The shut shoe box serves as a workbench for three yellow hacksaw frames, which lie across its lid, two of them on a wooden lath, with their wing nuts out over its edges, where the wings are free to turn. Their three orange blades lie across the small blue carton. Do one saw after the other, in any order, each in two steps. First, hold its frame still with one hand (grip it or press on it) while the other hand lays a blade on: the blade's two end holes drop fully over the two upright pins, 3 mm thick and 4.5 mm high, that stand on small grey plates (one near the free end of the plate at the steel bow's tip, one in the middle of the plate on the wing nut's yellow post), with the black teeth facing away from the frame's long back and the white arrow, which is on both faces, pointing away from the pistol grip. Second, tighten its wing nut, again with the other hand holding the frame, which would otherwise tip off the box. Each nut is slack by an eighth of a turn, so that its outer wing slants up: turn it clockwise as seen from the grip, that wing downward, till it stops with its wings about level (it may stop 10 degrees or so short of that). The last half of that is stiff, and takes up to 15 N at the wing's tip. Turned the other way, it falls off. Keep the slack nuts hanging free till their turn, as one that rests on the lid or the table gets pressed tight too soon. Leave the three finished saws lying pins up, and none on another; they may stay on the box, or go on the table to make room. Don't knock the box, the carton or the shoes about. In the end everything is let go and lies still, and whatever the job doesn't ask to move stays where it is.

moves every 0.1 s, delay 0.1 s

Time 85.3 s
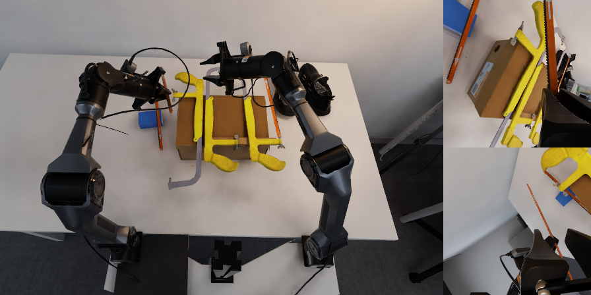C563 R491645388421547539518579442035 L464658378554573542558431544012

L525467494500493476490
L524467495501493476490
L524467496501492477490
L524466496501492477490
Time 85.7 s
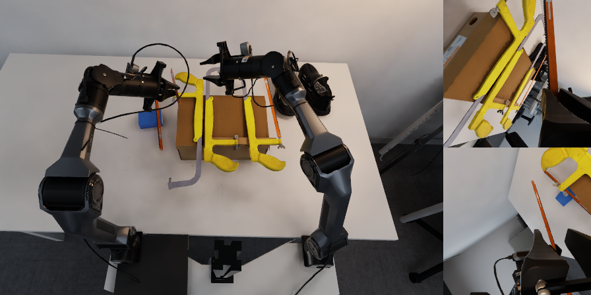C563 R491645388421547539518579442035 L472651376568559544535422552012

L525465496501492476490
L525465495501493476490
L524465495501493476490
L524465495501493476490
